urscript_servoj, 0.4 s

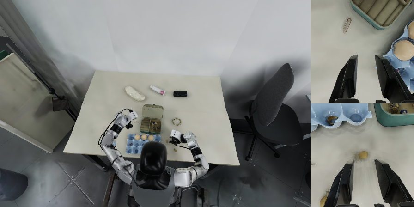R joints -40 -47 27 5 13 24 69, 289 -102 28, 11 70 -71, 99 -17 -1, 30. L joints -87 63 -64 24 -27 54 -65, 355 188 94, 20 -27 -94, -82 -58 0, 26. Camera -145 -5 1119, 56 3 -83, 7 -100 1
servoj([-0.7003, -0.8146, 0.4756, 0.0875, 0.2218, 0.4237, 1.1958]) # right
rq_move(161) # right
servoj([-1.5250, 1.1055, -1.1132, 0.4168, -0.4676, 0.9367, -1.1269]) # left
rq_move(174) # left

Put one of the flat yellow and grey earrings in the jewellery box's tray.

servoj([-0.6835, -0.8003, 0.4869, 0.0635, 0.2160, 0.4389, 1.1653]) # right
rq_move(134) # right
rq_move(175) # left
